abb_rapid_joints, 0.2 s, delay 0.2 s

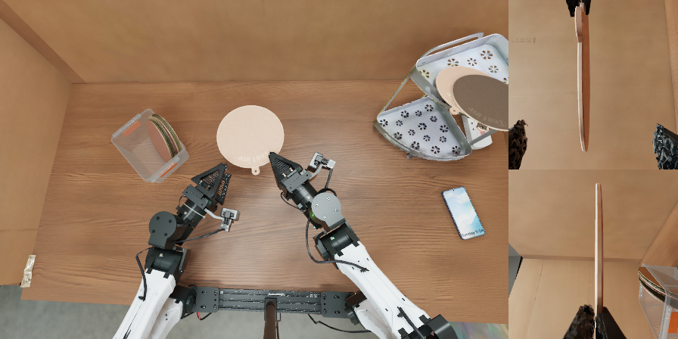R joints 31 77 39 36 -8 91, 363 -10 289, 78 63 -1, -1 0 -100, 4. L joints -12 57 25 30 23 91, 326 115 282, 81 -58 -2, -1 1 -100, 80. Camera 152 -10 945, 27 7 -96, 3 -100 -6
T_ROB_R: MoveAbsJ [30.6,77.2,38.8,36.3,-8.0,90.8], vmax, fine, tool0;
T_ROB_R: g_MoveTo 3.6;
T_ROB_L: MoveAbsJ [-11.7,57.1,25.5,30.3,23.5,90.6], vmax, fine, tool0;
T_ROB_L: g_MoveTo 80.2;

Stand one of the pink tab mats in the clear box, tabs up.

T_ROB_R: MoveAbsJ [30.6,77.1,38.9,36.3,-8.0,90.8], vmax, fine, tool0;
T_ROB_R: g_MoveTo 0.0;
T_ROB_L: MoveAbsJ [-14.7,65.5,31.3,35.7,20.2,90.3], vmax, fine, tool0;
T_ROB_L: g_MoveTo 79.8;
